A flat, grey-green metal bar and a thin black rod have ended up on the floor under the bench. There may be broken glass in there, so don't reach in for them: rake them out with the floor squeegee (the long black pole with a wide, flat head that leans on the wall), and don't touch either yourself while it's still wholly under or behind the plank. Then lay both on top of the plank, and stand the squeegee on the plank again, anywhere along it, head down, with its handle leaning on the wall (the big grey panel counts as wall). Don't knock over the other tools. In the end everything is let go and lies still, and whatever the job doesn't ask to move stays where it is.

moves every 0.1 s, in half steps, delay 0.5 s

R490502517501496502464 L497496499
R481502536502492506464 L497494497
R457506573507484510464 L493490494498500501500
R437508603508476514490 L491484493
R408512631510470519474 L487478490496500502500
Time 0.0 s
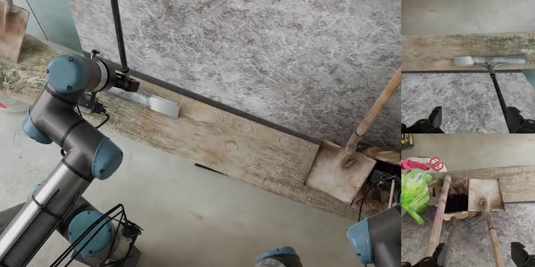C569 R619775325518588543408500538087 L447776395515589543407498538087

R385516649509464522489 L485476489
R362520655508462525500 L481470486494500502500
R347524655507462525500 L480468483494500502500
R332526646505462526500 L476464480493500503500
R322528637503462527500 L475462478493500503500
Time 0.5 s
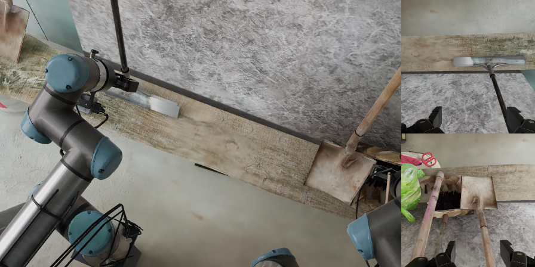C569 R615776332512588546406496533057 L446775394515589543407498538087

R313530628500464526500 L472458475491500504500
R307530619500464526500 L470454471491500504500
R302528613499464524500 L467452468491500504500
R301526609501464522500 L465450465491500504500
R298522608502464519500 L465450463491500504500
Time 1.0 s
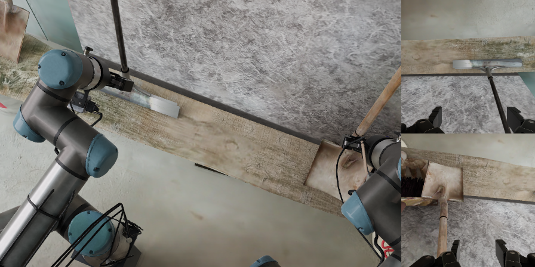C569 R595779354492586550402483514052 L443771392514590540407498538087

R298520608502464519500 L464450461491500504500
R299516610503466516500 L463452459491500504500
R300514612504466515500 L463452459491500504500
R301510615508466514500 L464452457490500502500
R304508616510468513500 L464454457490500502500
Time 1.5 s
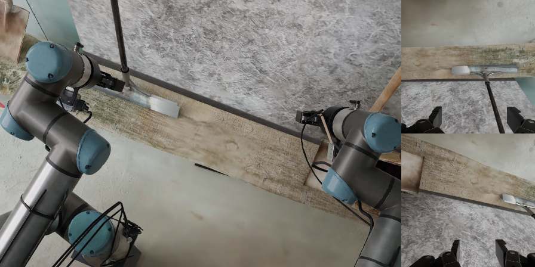C569 R567783373472584547405470495052 L439764388512593536407498538087

R306506622514468512500 L465454454490500502500
R311506627515470511500 L465454454490500502500
R314506634519470509500 L465456454490500502500
R318506639524470509500 L466456451490500502500
R324506647527472508500 L467458453490500502500
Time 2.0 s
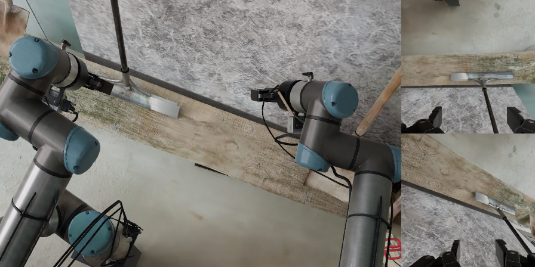C569 R537786390457580542410463478052 L433757382510594531407498538087

R330506651532472508500 L469460452492500501500
R337508657534474507500 L470464454492498501500
R341510662537474506500 L473466457492498501500
R340516660540476507500 L475470461494498501500
R337522657542476506500 L478474464494500502500
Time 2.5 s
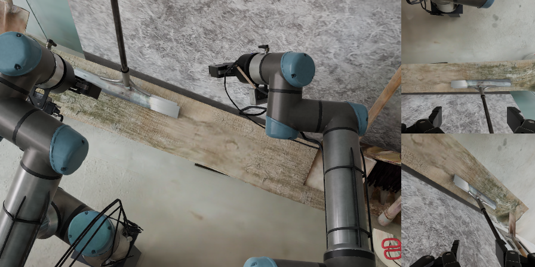C569 R509787409446574541417461460052 L428750375509596526407499538087

R329534645543474508500 L480476467
R323542635543474510500 L483480470494500502500
R327550613543476508500 L485482474
R334554595541476509500 L486484478
R360550571534480507500 L490488481
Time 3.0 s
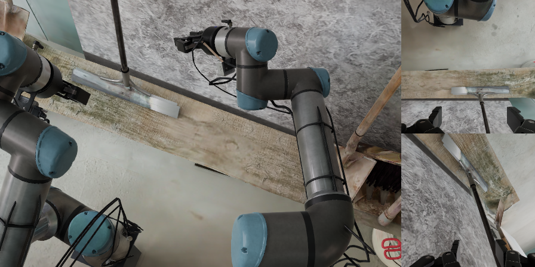C569 R485788433438564545425467443052 L424745368509597522407500537087

R387544551527484506500 L491490484
R424532530518490506500 L495492489
R452522516510494502500 L497494493
R473512507505496502500 L498496496
R486508504
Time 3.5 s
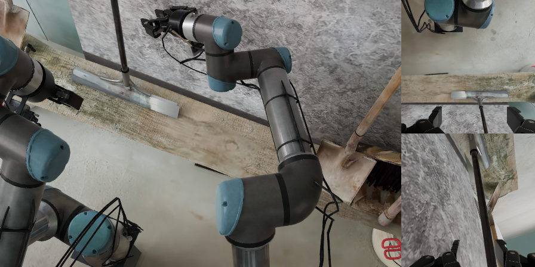C569 R460793453429550550434478428052 L421742364508598520407499537087

R492504501
R494502501
R496502500
hold
hold
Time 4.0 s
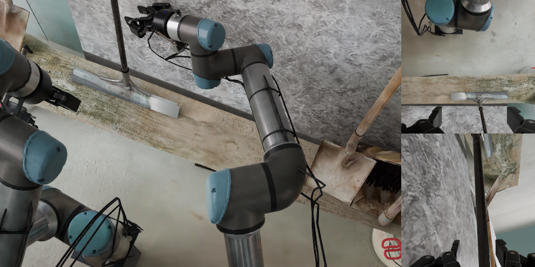C569 R449798458426544550438484423052 L420741362507598520407499537087

hold
hold
hold
R482506499
R464514498500498500500
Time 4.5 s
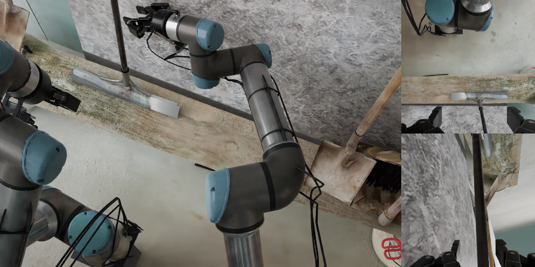C569 R448798458425544550439484422052 L420741362507598520407500537087

R440528513
R422538527
R422542536
R425542539
R445532530
R465520519
R481512512
R492506506
R497504503
